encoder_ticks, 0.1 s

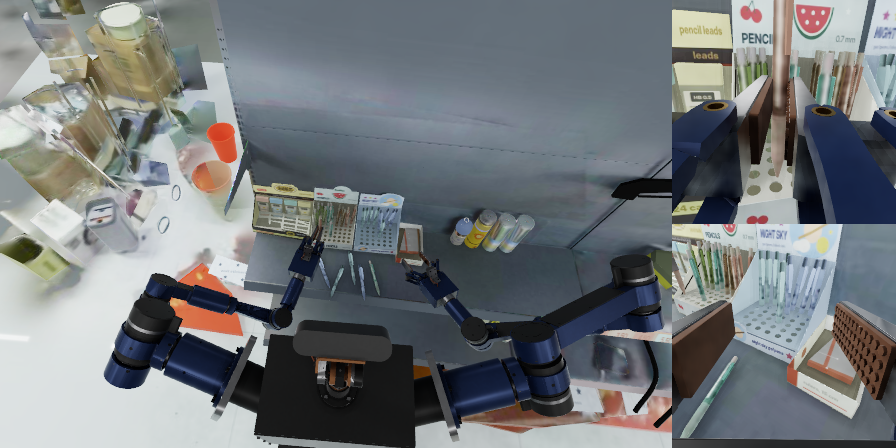R joints -45 22 -141 -44 59 116, 416 -216 148, 83 49 -26, 50 -87 -1, 59. L joints 48 75 -85 55 79 -123, 516 99 112, 97 -25 2, -25 -97 -1, 9. Camera -187 9 1272, 54 2 -84, 8 -100 2
1536,2294,441,1547,2716,3369,59,2597,2899,1075,2678,2952,653,9

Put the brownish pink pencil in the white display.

1536,2294,441,1547,2716,3369,60,2609,2912,1106,2692,2947,638,4
